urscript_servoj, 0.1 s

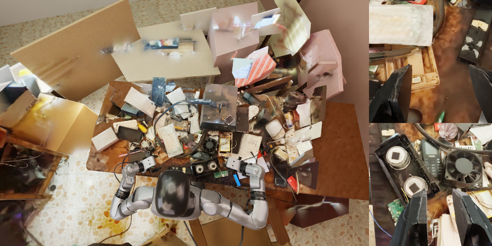R joints 40 -75 -39 -16 41 -3 70, 177 -231 144, 28 66 -70, 96 -25 14, 24. L joints 24 45 22 -52 -15 38 -61, 160 122 76, 34 -72 -61, -90 -43 0, 59. Camera 63 -17 1096, 31 1 -95, 6 -100 1
servoj([0.7007, -1.3175, -0.6891, -0.2803, 0.7116, -0.0580, 1.2224]) # right
rq_move(177) # right
servoj([0.4229, 0.7878, 0.3846, -0.9002, -0.2697, 0.6674, -1.0661]) # left
rq_move(67) # left

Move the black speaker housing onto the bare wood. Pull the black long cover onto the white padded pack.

servoj([0.6441, -1.3599, -0.5984, -0.2872, 0.6844, -0.1058, 1.1984]) # right
servoj([0.3845, 0.8639, 0.2741, -0.9432, -0.2676, 0.7201, -0.9847]) # left
rq_move(71) # left
